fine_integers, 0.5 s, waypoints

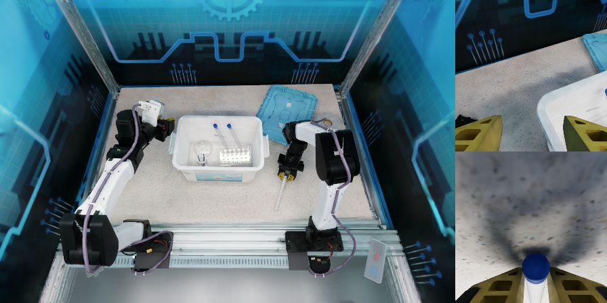R 249 -230 14, -39 15 -91, -35 -94 0, 14. L 380 225 251, 85 -39 -36, -42 -91 0, 43. Camera -165 2 959, 50 0 -87, 0 -100 0
24929,-23026,1440,-29481,5373,6454,1394,38009,22493,25076,23523,-5201,16114,4276

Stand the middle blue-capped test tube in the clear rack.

24060,-23213,4884,-29492,5454,7094,796,38003,22494,25089,23499,-5216,16137,4260
